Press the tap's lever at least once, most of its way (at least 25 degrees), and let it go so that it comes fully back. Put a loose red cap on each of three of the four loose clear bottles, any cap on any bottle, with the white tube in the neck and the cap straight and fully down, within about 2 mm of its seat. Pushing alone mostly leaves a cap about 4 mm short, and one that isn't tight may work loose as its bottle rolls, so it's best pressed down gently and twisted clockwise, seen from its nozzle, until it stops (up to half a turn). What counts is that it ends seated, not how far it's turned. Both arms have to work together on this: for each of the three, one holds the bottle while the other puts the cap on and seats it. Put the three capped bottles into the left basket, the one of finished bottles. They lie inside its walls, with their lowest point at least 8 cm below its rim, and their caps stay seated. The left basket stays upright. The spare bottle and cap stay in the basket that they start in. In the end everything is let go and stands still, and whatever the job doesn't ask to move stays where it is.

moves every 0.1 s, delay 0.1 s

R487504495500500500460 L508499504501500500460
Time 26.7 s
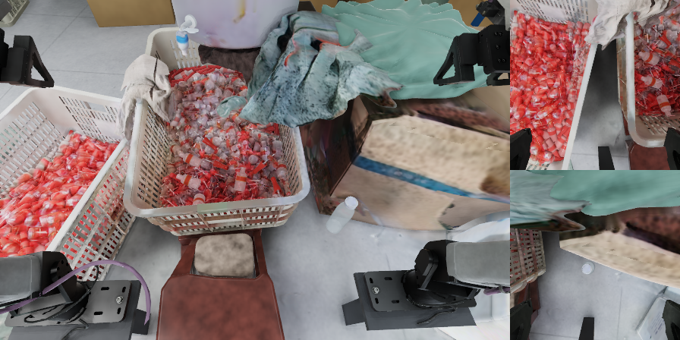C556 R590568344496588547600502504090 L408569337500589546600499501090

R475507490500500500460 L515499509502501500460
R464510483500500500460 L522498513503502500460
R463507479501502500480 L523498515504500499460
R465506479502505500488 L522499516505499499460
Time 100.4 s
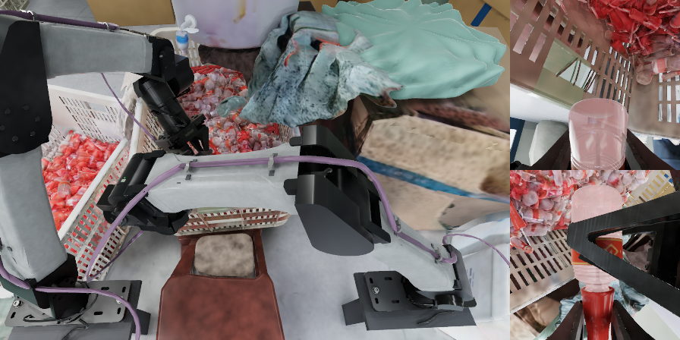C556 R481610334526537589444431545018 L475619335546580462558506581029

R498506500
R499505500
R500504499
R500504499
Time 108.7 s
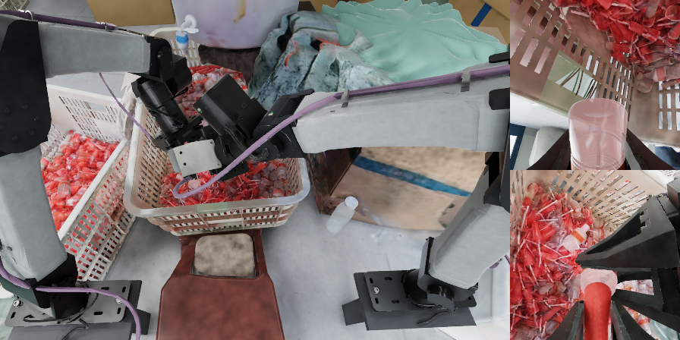C556 R477612333448577537467442574018 L473620336543582463559506581029

R500497497500498501517 L508496496498499497490
R504491493500498501513 L505499497498500497490
R510484491 L490507504
R514477489 L473503506501500504490
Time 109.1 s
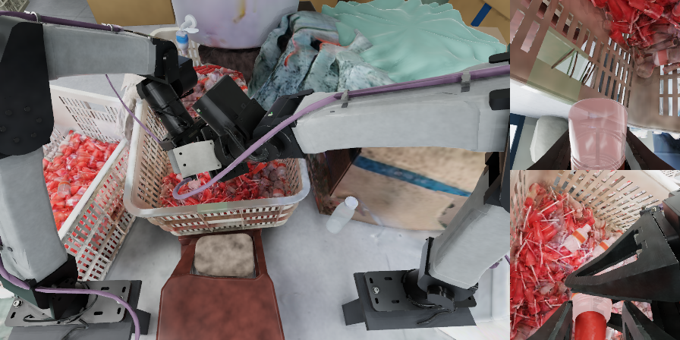C556 R477612332447577537467442574033 L478618333549577460558505581029

R519472487 L459499507502500505490
R526480493500504501500 L445496508505503508490
R532493500499508500500 L438493506508507510490
R536505505498511498500 L438491504511511512490
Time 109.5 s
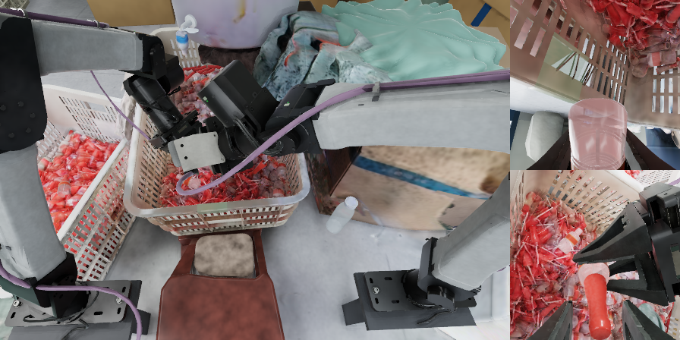C556 R480603330444574538470439574033 L470616336552577463555503583029

R532516514497514499500 L436493504513514514490
R528524522497517501500 L432496507515515516490
R522525526498518503500 L432500507514516517490
R513526529499518505500 L431504508514517518490
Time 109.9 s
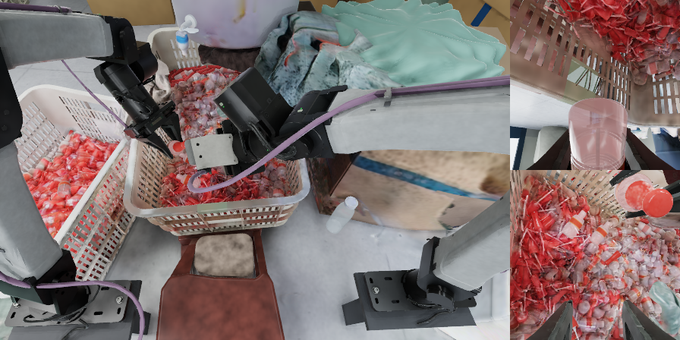C556 R487609334449575543481442579033 L457613339546583469561496579029

R507530530498518506500 L430506510514518518490
R506534531498518506500 L429507511514519518490
R507524523499513505500 L443505508510516516490
R505522523499513506500 L443507509510516516490
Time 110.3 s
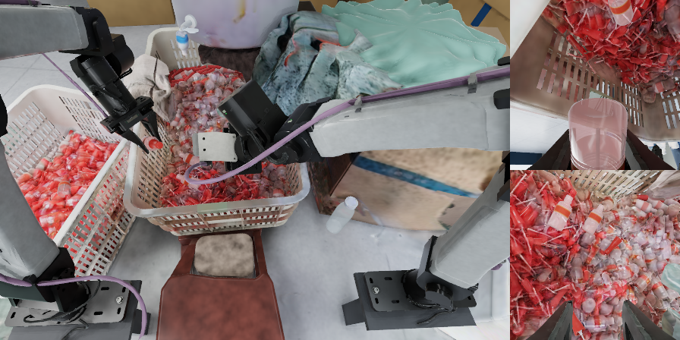C556 R487618342453574548496444582033 L444614343538589475569491572029

R502521525499514507500 L442510511510517516490
R500528529498516507500 L434513514511518516490
R503523523499513505500 L443512512509515515490
R499518525500513506500 L444516515508516515490
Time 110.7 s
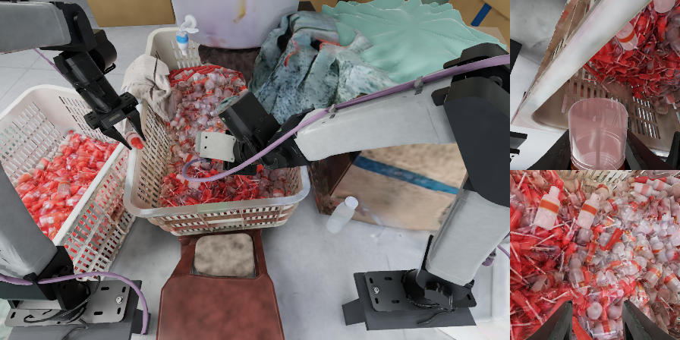C556 R487628348456574551508447584033 L433615346531593480576488564029

R494513529501514508500 L443521517508517516490
R491518534500516509500 L437526520508518516490
R497514527500513507500 L444524515506514515490
R498515526499514507500 L445526516505515515490
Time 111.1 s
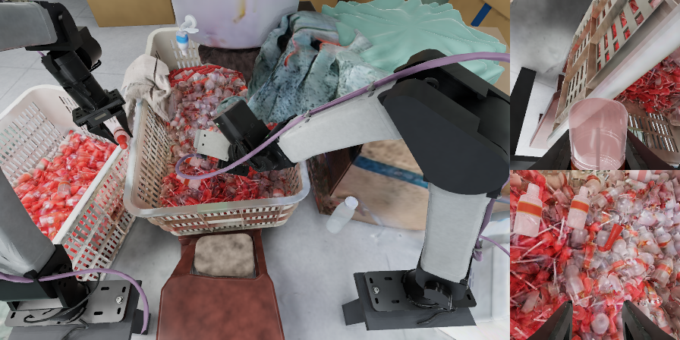C556 R483635355458572555521449583033 L424619351526595485583486554029

R495515528500515507500 L445527518505517515490
R490520534500516508500 L440531521506519515490
R496517526500513506500 L446526515504515515490
R498518525499514506500 L447528514504516515490
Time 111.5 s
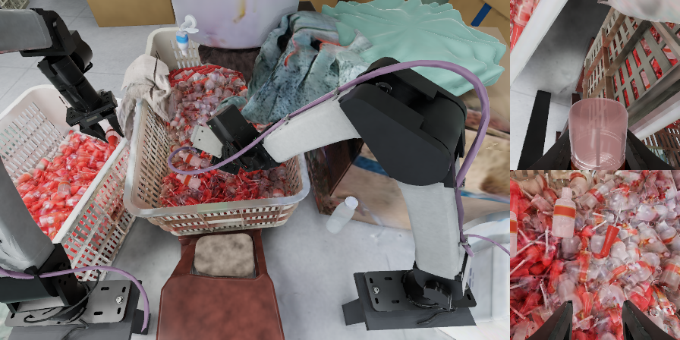C556 R479641362460571559533452581033 L416625356521597488589486544029

R496517528499515507500 L447529516504517515490
R490521534499517508500 L442535520504518515490
R496517526499513506500 L448530513502514514490
R499518523498513505500 L449532512501515514490
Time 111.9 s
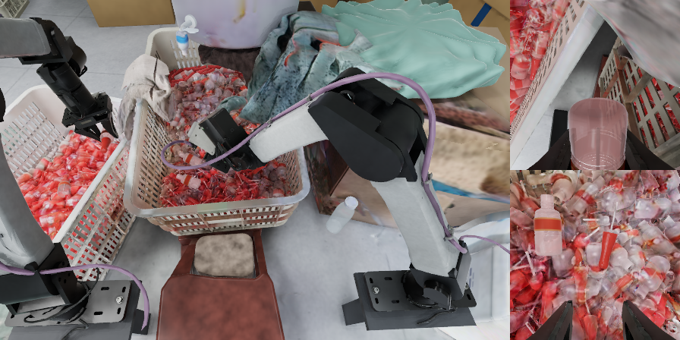C556 R474648369463569562546456577034 L408632362517598492594486533029

R498517523498513505500 L450533513502517515490
R493520528499515506500 L446538518502519515490
R500518521498512503500 L451532511501515514490
R509515512498509499500 L452534510500516514490
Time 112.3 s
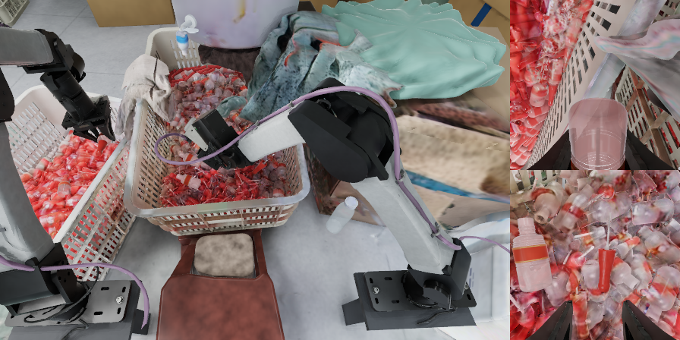C556 R469652375463566565557461572034 L402640367514599494597487520029

R514509506498506497500 L452536510500517514490
R513504506499504497500 L450542514500519515490
R512504505500503498500 L455536508498515514490
R512504505500503497500 L456537505497516514490
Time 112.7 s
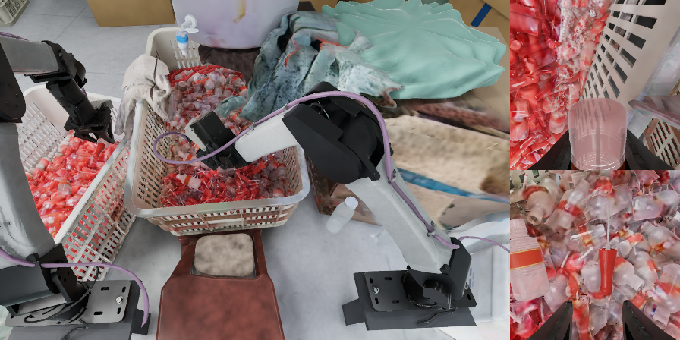C556 R470653375465568565559462571034 L397649372511599495599490507029

R510504504500503498500 L457539506498517514490
R508504502 L455545509498519514490
R504503499 L458539503497515513490
R503504498 L460540501496514513490
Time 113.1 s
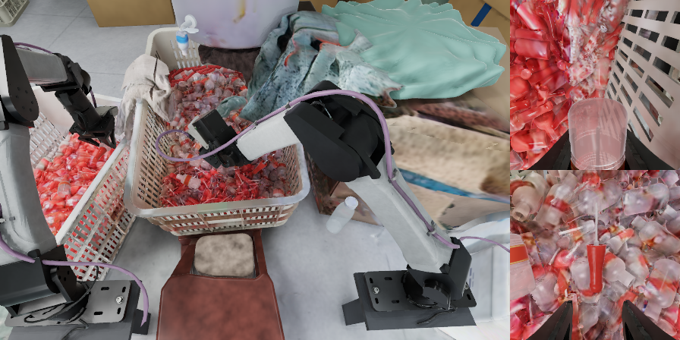C556 R472653377468567566561461569034 L393659376508600495599492493029

R502504497 L461541501496514513490
R502503497 L461547504496516514490
R501502498 L464555500496512513490
L467555496495509512490
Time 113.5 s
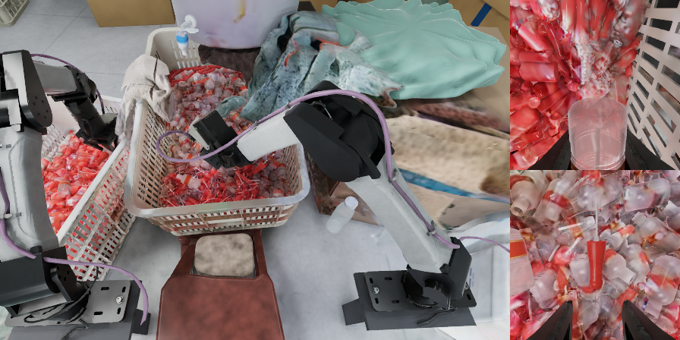C556 R473654377468568566560461569034 L390670380505600494598494483029

L469550495496506512490
L469542496497504512490
L470535495498503512490
L471530494498503511490
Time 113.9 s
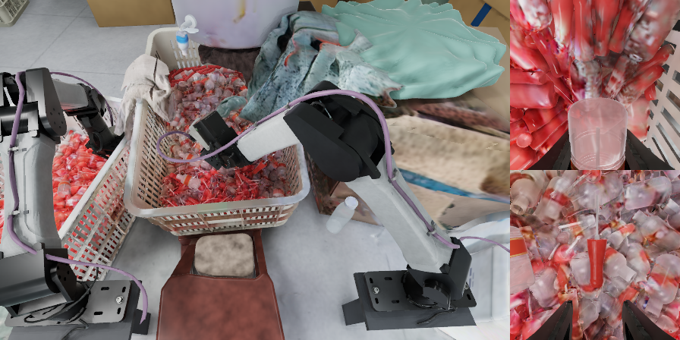C556 R473654377469568566560461569034 L390682380504600493598494480029

L472527493497503511490
L472524492497503511490
L472522490496503511490
L472521489496503511490
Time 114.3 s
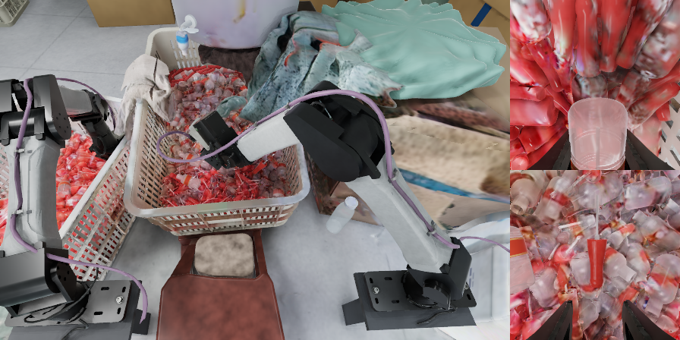C556 R473654377469568566560461569034 L389686381504600494598495480029

L472522489496503511490
L473522488496503511490
L473523488496503511490
L473519488496503511490
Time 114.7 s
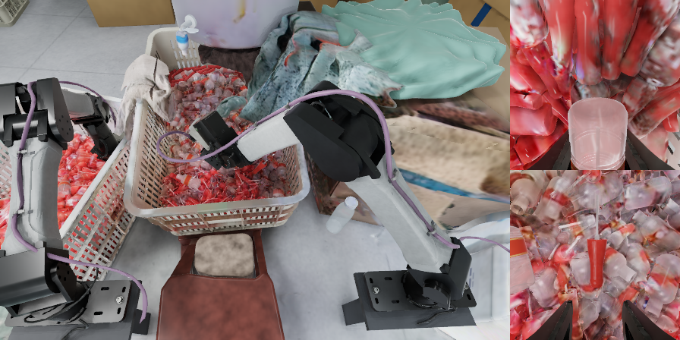C556 R473654377469568566560461569034 L389689381504600494598495480029

L473516489496502511490
L473513489496502511490
L473514488496502511490
L473514487495502511490
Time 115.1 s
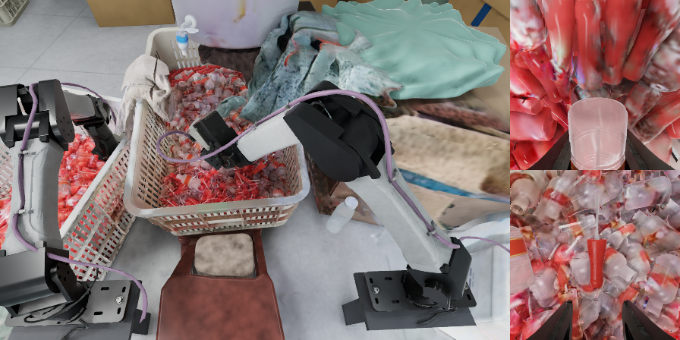C556 R473654377469568566560461569034 L389690382504600495598495480029

L473514487495502511490
L475512486495502510490
L477512484495501509490
L482511484494501508490
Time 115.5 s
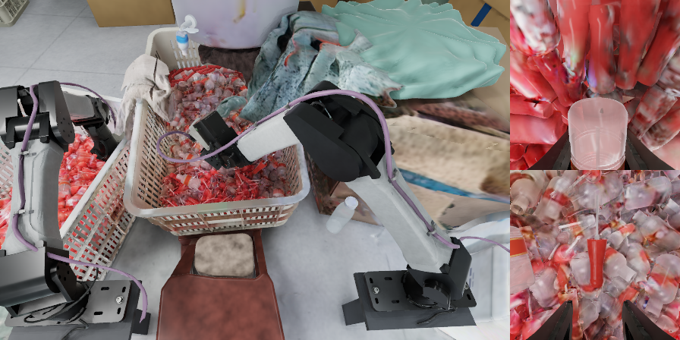C556 R473654377469568566560461569034 L385691383499600496598500478028

L489509485494501506490
L498505488495501504490
L500504490495501503490
L503504492496501501490
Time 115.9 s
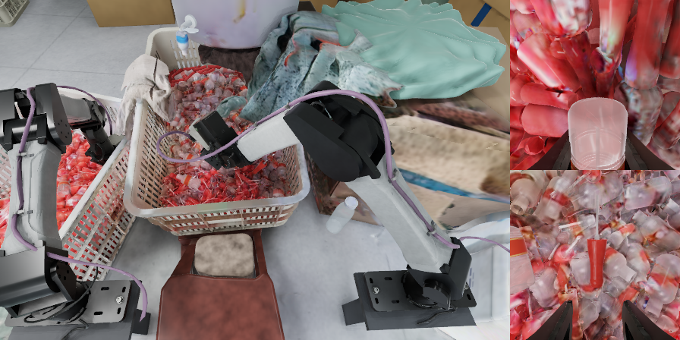C556 R473654377469568566560461569034 L381692380494600494598504479028

L503502493497501500490
L504501494
L505501495
L505501495
L504501495
L504501495
L504501495
L503501495
L503501495
L503501495
L503501495
L503501495
L503501495
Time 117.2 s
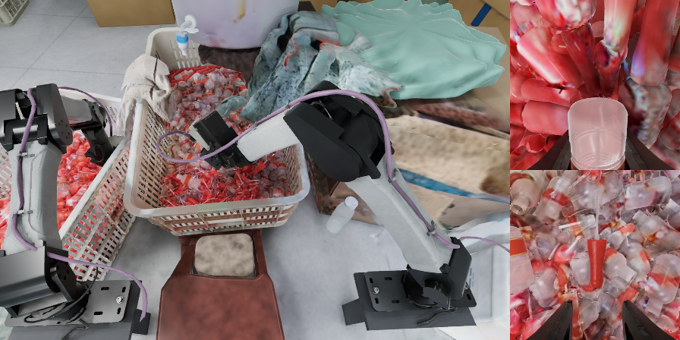C556 R473654377469568566560461569034 L381693380493599493597506478028

L503500496
L503500496
L503500497
L503500497
R493509510 L503500497499500499522
R487517520500501500500 L503500497499500499522
R482526528 L503500497499500499520
R486534529498502498500 L510501498499500496500
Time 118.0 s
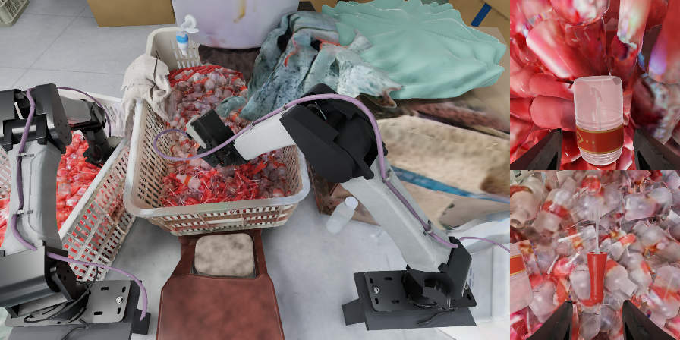C556 R468656382467566568562461568034 L379693379490599491597508478048

R494534522497501497500 L511486500500500495500
R498529515497501496500 L512474500500500495500
R501521509498500497500 L512466501500500495500
R500514505498499497500 L510461506501500496500
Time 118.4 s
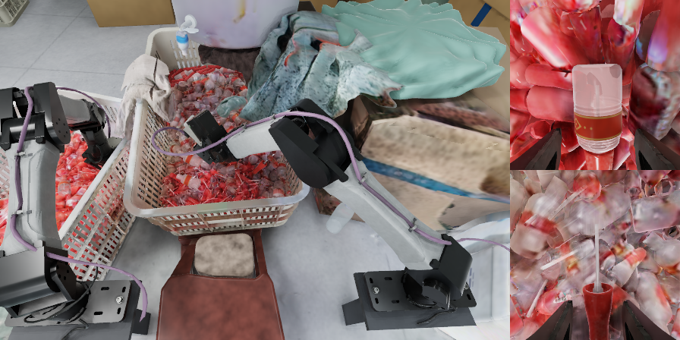C556 R465663388469567568563461567034 L381691374492599486597505478049

R501509502 L505460517505500498500
R502508501 L495455530511499501500
R503508501 L488452537515498503500
R503508501 L486453539516498504500
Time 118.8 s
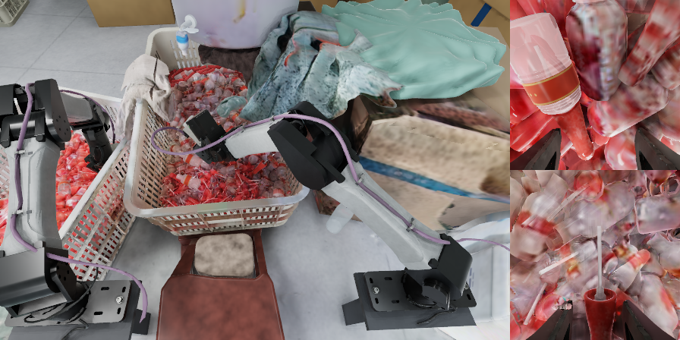C556 R465664388469568567562461568034 L386688369497597477597498476049

R502508501 L485456539516498504500
R502507501 L486460538515498504500
R502506500 L486462536515498504500
R501503500 L486461536515498504500
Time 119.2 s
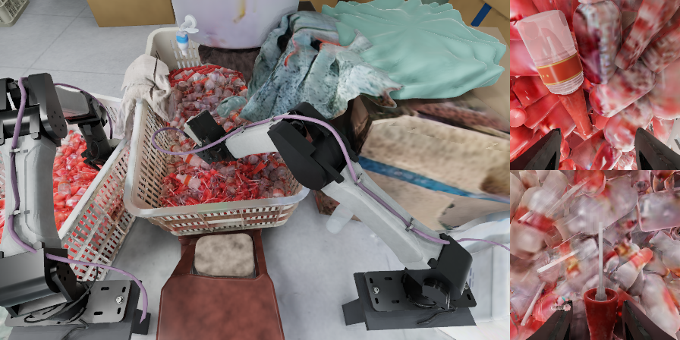C556 R465665389469568566562461568034 L386684369497597477597497476049

R502503500 L486461538516498504500
R502502500 L485463539516498504500
R501502500 L485466538516498504500
R502502500 L486469537515498504500
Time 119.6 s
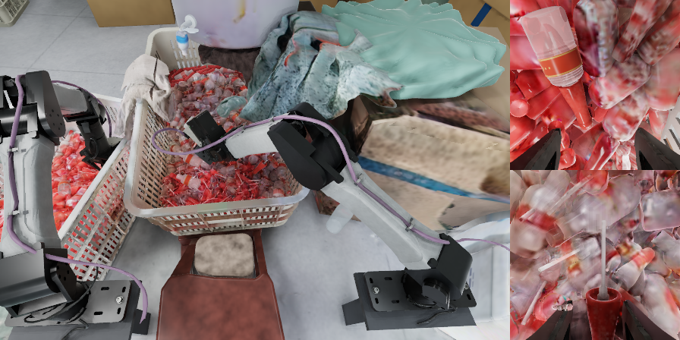C556 R465665389469568566561461569034 L386682369497597477597497476049

R501501500 L485469538516498504500
R501502500 L485469538516498504500
L486471538515498504500
L488477532513499504500
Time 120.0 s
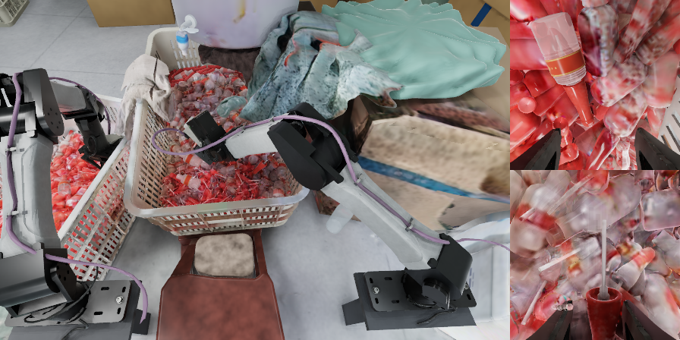C556 R465665389469569566561461569034 L385678373496598483597500476049

L491487522509499503500
L496498507504499501500
L498504499
L499506496
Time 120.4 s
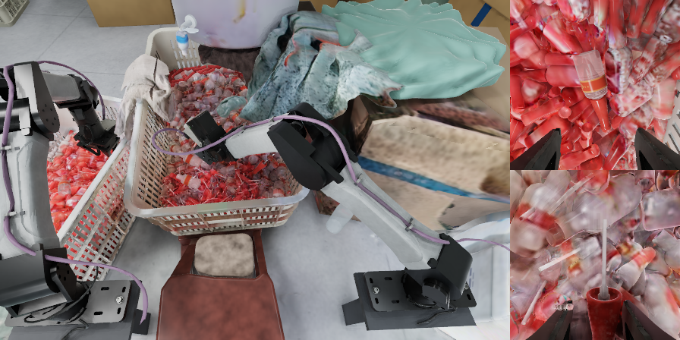C556 R465666389469569566561461569034 L383673380494599492597504477049

L500505495
L501505495
L502505495
L502505495
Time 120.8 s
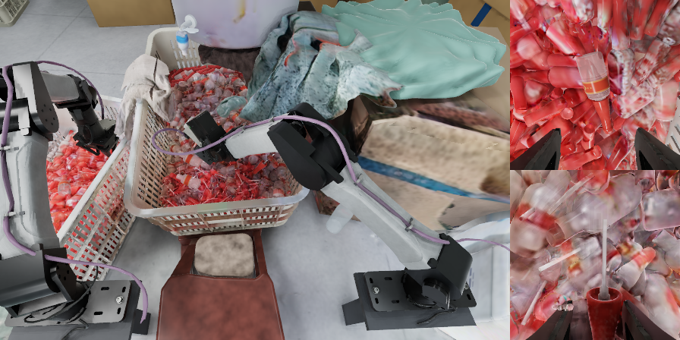C556 R465666389469569566561461569034 L382673380494600492597504477049

L502505495
L501504497
L501503498
L500502499
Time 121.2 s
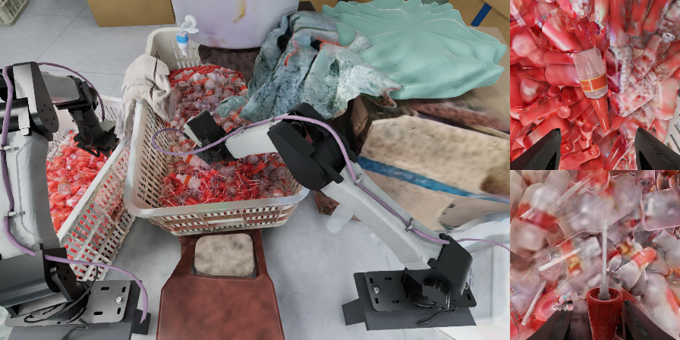C556 R465666389469569566561461569034 L382674379494599491597504477049

L500502499
L500502499
L500502499
L500502499
L500502499
hold
R501500500500501500466
R501500500500501500466
R500500500500500500483
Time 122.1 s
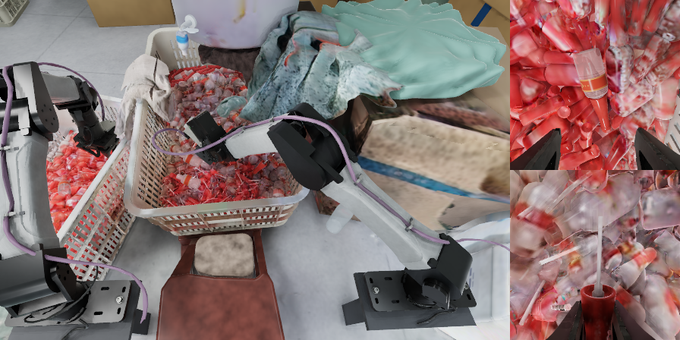C556 R465665389470568567561460568018 L382674379494599491597504477049

R500501499500500500483
R500501499500500500483
L499487495500498501500
L497472491501495501500
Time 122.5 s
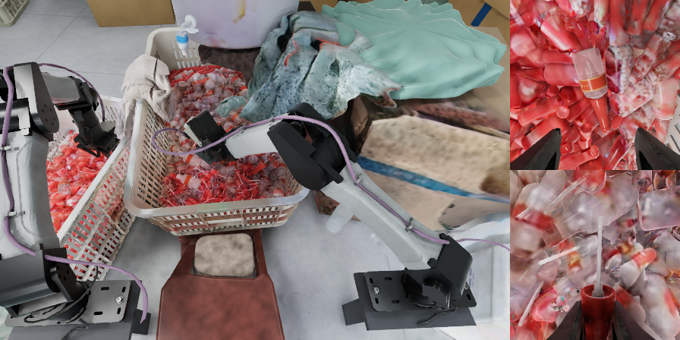C556 R465665389470568567561460568018 L383675379494599491597504478049

L496462489502494501500
R503495493 L495445494506491502500
R506489487 L496434499510489504500
R508483482 L499433497511487504500
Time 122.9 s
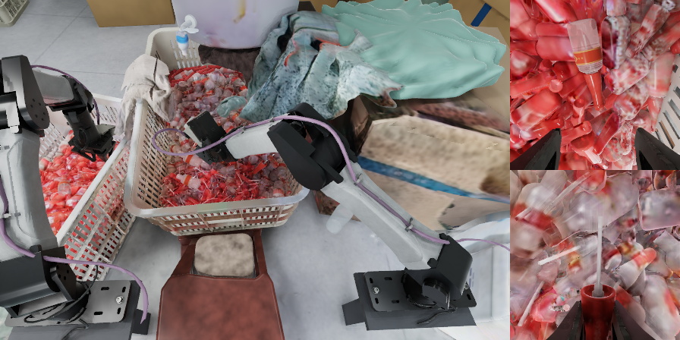C556 R466666388469567567562460568018 L382667372495599489599503485049

R512469474503495496490 L506431492511483504500
R514457469508491493490 L510430488512479504500
R513444467513486491490 L519429483513476504500
R504432470518482493490 L525429483514475504500
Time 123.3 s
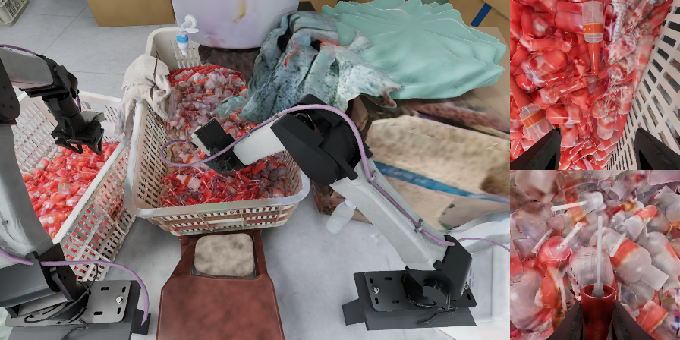C556 R477666377474572564553455572018 L385649365494600494600507504049

R497422473521480495490 L534435483514475504500
R489430488519485500490 L528455493511482503500
R489429490520485500490 L531460489510481503500
R491435490519486500490 L531467487509481503500
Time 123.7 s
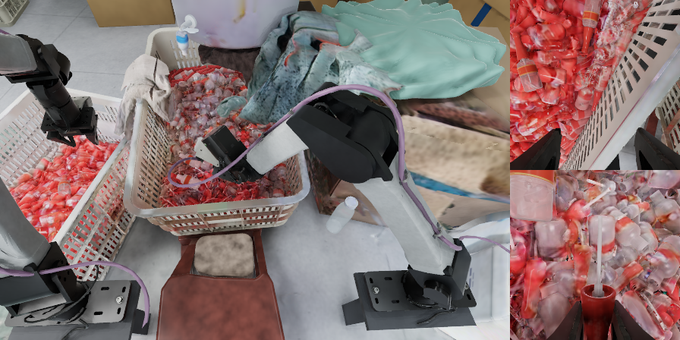C556 R480655369470567568535442573018 L394633361491600503597508525049

R498439483518485498490 L535467481509481503500
R496439484518485499490 L537464485511482503500
R495439485518485499490 L536468486510481504500
R496440486518486499490 L535474485509480504500
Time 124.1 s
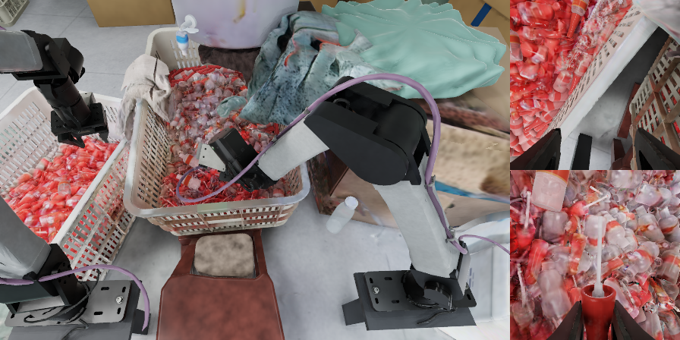C556 R485648362467564570519432571018 L407626355491599508591505541049

R496442485517486499490 L536478483508480504500
R497444485517485499490 L537482482508480504500
R499446484517485499490 L537484482509480504500
R500448484517485499490 L536485484509480504500
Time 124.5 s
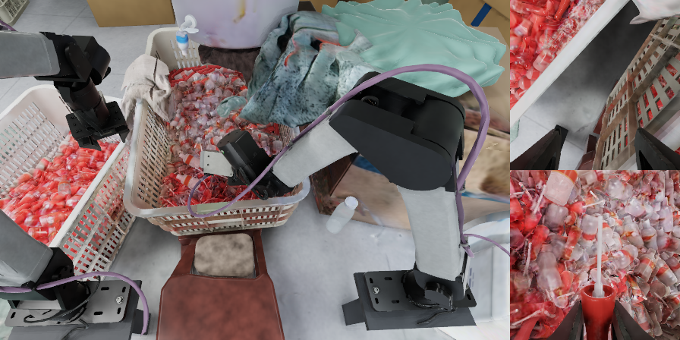C556 R489641356463560571503424565018 L421622350488599512584504555049

R500450483516485499490 L535490485509480504500
R499450483516485499490 L535493487510479504500
R500451483516485499490 L535497487510479504500
R501454482516484499490 L534501491511479504500
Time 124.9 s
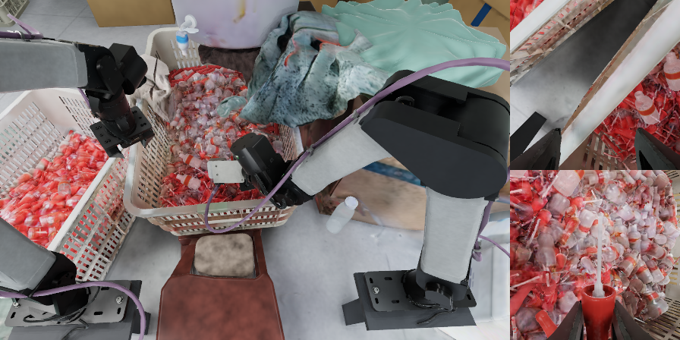C556 R493635351460556572488419557018 L435623344485598513574502567049

R502456481516484499490 L533504495512479503500
R502458480515484499490 L533508497512479503500
R502459480515484499490 L531517499511480503500
R503460480515483499490 L529523501511480504500
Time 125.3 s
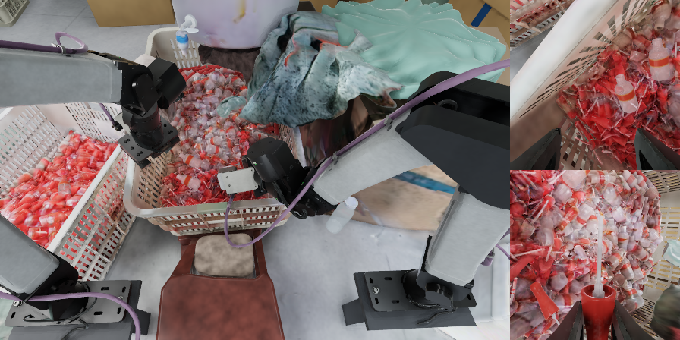C556 R499630346457553573474415546018 L448626342482597517562498578049

R504462480515483499490 L527524504511481503500
R503465481514485500490 L524527507512481503500
R501467483512487501490 L521527511512483502500
R499469485510489503490 L519525514512485502500
